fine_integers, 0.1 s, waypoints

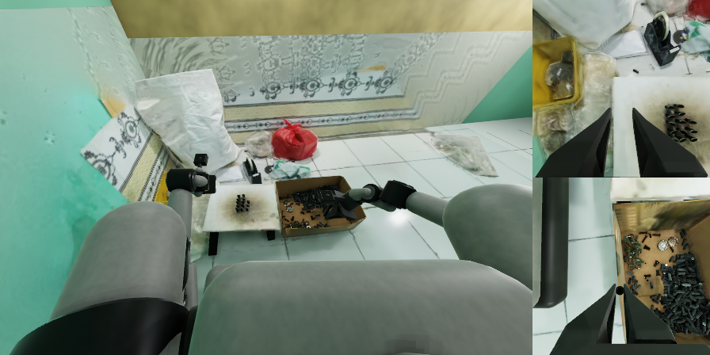R 396 -176 175, 0 46 -89, 100 1 1, 11. L 515 285 218, 62 2 -79, 2 -100 -1, 30. Base. Camera 65 59 732, 69 -1 -72, -1 -100 0
39554,-17625,17500,-19448,-19636,-4835,1062,51531,28498,21770,-29554,-224,-10185,2964,0,0,0

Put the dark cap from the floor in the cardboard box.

39562,-17621,17468,-19505,-19587,-4895,0,51523,28596,21772,-29477,-191,-10231,2931,969,55,-8
